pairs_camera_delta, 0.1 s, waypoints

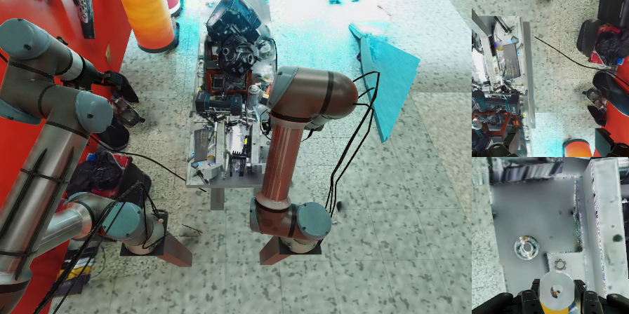R 200 -130 1330, -2 47 88, -99 -16 6, 43. L -414 -222 775, -2 1 100, -100 2 -2, 87. Camera 1203, 2 -47 -88

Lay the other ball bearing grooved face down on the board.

R: position x=-2 y=-1 z=+0 rotation rx=+0.1 ry=-0.2 rz=-0.5 grip=-41
